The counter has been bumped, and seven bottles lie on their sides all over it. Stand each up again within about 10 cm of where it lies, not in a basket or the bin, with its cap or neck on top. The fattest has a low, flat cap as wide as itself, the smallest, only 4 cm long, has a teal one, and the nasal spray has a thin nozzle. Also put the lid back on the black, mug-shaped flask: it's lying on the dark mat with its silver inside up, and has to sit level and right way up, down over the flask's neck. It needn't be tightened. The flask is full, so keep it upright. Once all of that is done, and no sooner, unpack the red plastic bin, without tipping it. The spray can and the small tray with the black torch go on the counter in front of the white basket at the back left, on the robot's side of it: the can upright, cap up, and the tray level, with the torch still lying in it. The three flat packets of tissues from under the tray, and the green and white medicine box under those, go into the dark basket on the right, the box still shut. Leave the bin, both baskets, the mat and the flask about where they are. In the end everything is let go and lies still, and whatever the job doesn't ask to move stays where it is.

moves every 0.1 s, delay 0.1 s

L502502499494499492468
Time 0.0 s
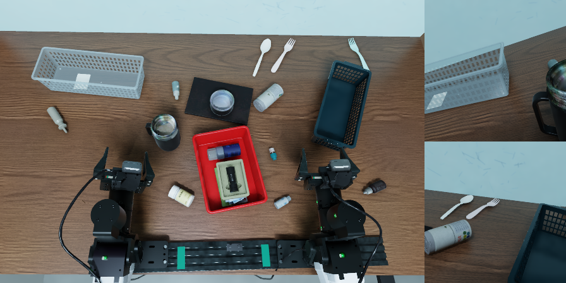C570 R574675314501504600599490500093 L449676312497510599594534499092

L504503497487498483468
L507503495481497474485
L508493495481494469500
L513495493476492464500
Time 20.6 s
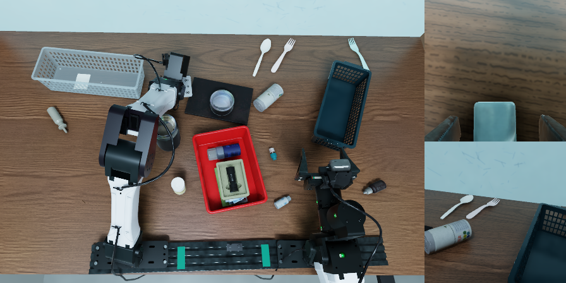C570 R574675314501504600599490500093 L472718386493582557599501512046

L499502498
hold
hold
hold
L500500500500499500470
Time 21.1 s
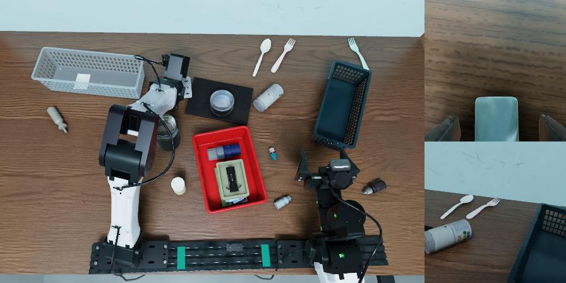C570 R574675314501504600599490500093 L472719385493582556599501512046

L500500500500499500470
L500500500501500500486
L501500500501500500495
L501500500500500500495
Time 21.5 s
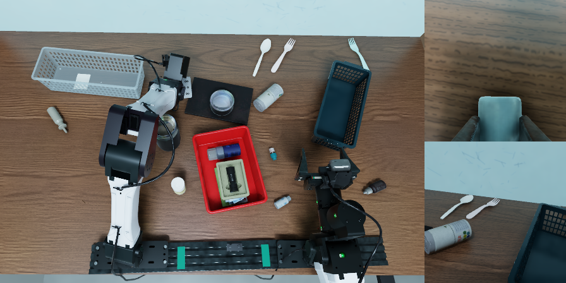C570 R574675314501504600599490500093 L472719385493582556599501512022

L501500500500500500495
L499484500502493499505
L497468501503487499500
L494475501502476500500
L491482506504467501500
L491483512508461501500
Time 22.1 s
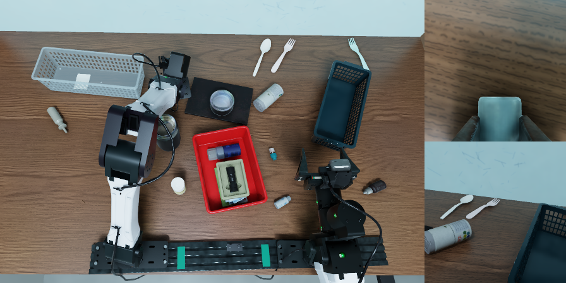C570 R574675314501504600599490500093 L469718382485586550597503525022

L491486514509458501500
L492486513510464501500
L494484515512471501500
L497489512510480501500
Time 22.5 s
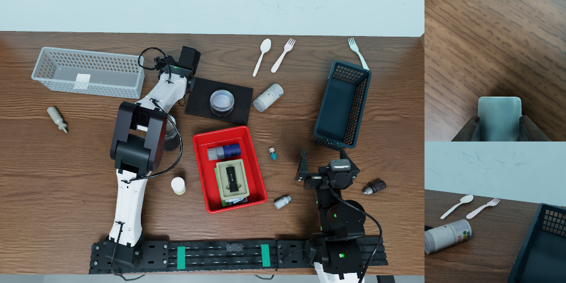C570 R574675314501504600599490500093 L467718383467585541582505557022

L500492512508487501500
L500495512506494500500
L499498512504499500500
L499498510503500500500
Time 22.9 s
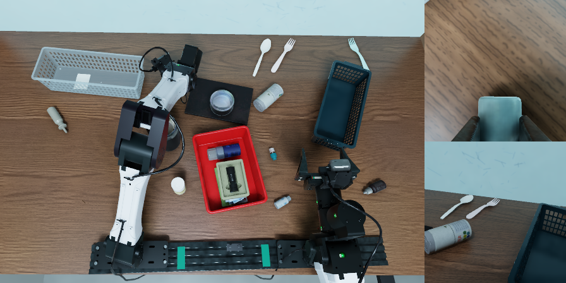C570 R574675314501504600599490500093 L465719384462584540575502566022

L502498509503501500500
L502498508
L502498507
L501498506
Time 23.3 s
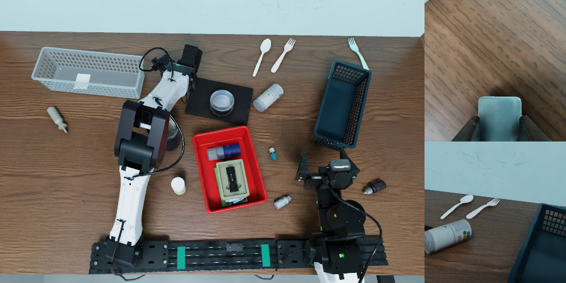C570 R574675314501504600599490500093 L466719385462583541575501566022

L501498506
L501498505
L501498505
L501498504
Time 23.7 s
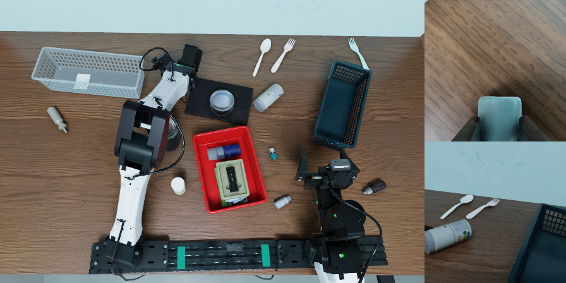C570 R574675314501504600599490500093 L466719386463583542575501566022

L501498502
L500498501
L500498501
L500498501
L500498501
L500498501
hold
hold
hold
L500498501
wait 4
L500499501500500500525
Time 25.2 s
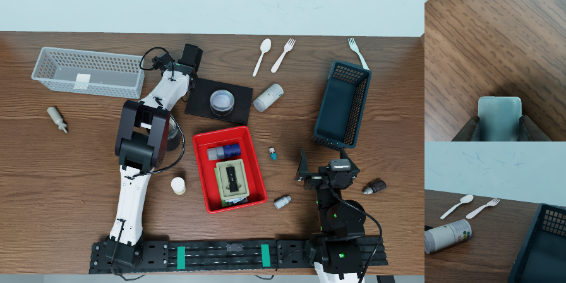C570 R574675314501504600599490500093 L466719386463583542575500566022

L500499500500500500525
L500500500500500500513
hold
hold
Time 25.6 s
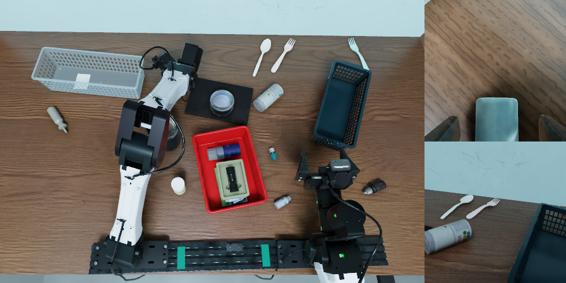C570 R574675314501504600599490500093 L466718387463582543575500566046

hold
L500484502503500501500
L500467506506499502500
L498472502508500507500
L496477499510500512500
L495483494512499515500
L496488490512499517500
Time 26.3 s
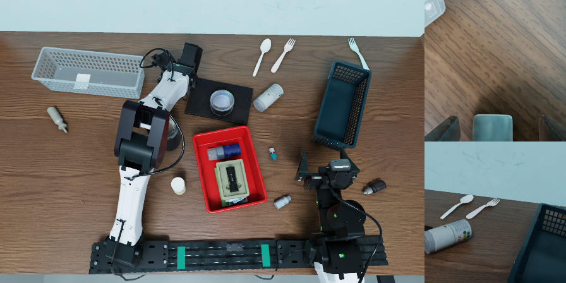C570 R574675314501504600599490500093 L464716389459577548575499566046

L501489490512499515500
L502489490511499514500
L502493491507499509500
L502498492504499505500
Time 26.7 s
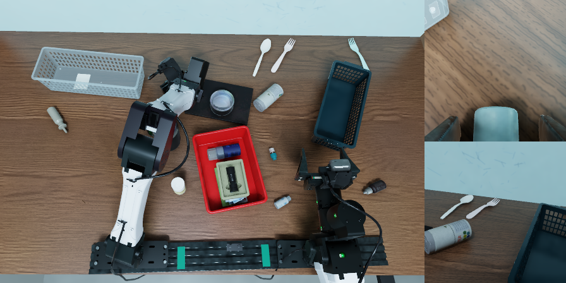C570 R574675314501504600599490500093 L465719388450566557575500566046

L501496493502499502500
L501496493
L502496492
L502496493
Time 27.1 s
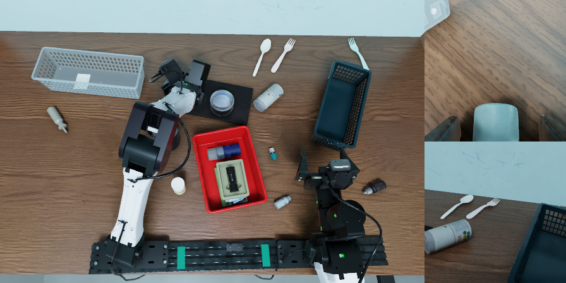C570 R574675314501504600599490500093 L465719388449564558575500566046

L502496493
L501496493
L502495494
L502494496
L502494499
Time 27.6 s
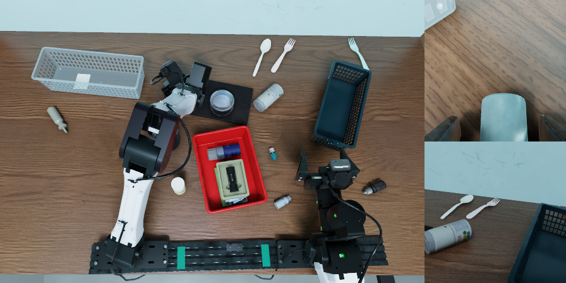C570 R574675314501504600599490500093 L465720386448563557575502567046

L501494500
L500494501
L500495501
L500497501
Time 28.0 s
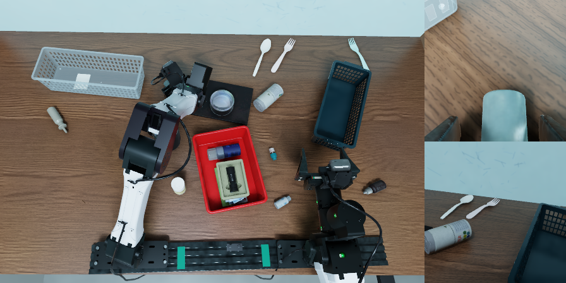C570 R574675314501504600599490500093 L466719386448563558575501567046

hold
hold
hold
L500500500500500500470
L500500500500500500470
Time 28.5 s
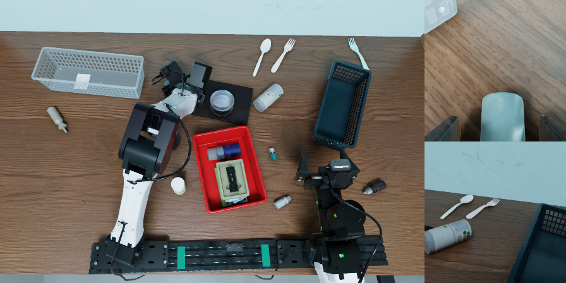C570 R574675314501504600599490500093 L466719386448563558575501567038

L500500500500500500486
L500500500500500500494
L500500500500500500494
L500500500500500500494
L500480504503498492505
L500460508505495484500
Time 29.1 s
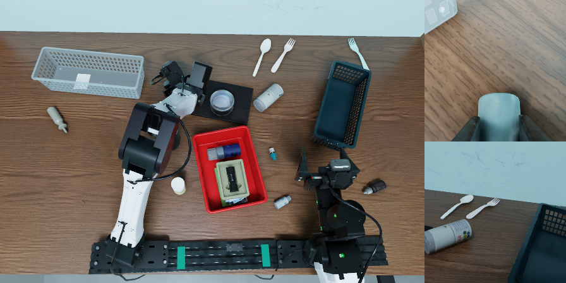C570 R574675314501504600599490500093 L466718386448563558574501567022

L507461505504490471500
L514468505504486460500
L517481496500478450500
L520491487494473444500
